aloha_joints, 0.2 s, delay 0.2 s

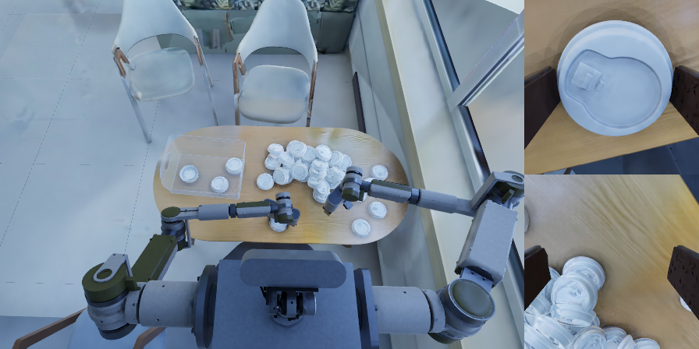R joints -20 53 -112 -109 -85 30, 390 -234 143, 0 -1 -100, -71 71 -1, 84. L joints 38 94 -77 -52 85 -64, 351 -15 24, 0 0 -100, -34 -94 0, 79. Camera -18 35 1268, 43 2 -90, 3 -100 -1
[0.660, 1.647, -1.352, -0.915, 1.486, -1.112, 0.94, -0.344, 0.927, -1.948, -1.904, -1.487, 0.528, 1.00]

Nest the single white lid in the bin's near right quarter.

[0.625, 1.643, -1.385, -0.945, 1.510, -1.140, 0.46, -0.344, 0.927, -1.948, -1.904, -1.487, 0.528, 1.00]
